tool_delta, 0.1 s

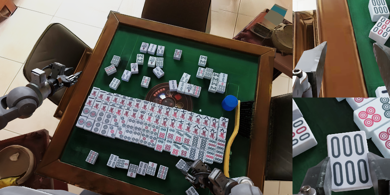R 155 952 98, -48 78 41, 66 1 75, 34. L -313 861 500, 35 57 74, 91 0 -42, 44. Camera 992, 0 92 39, 100 0 0

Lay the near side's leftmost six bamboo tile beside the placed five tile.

R534544509493499508488 L500500500500500500501
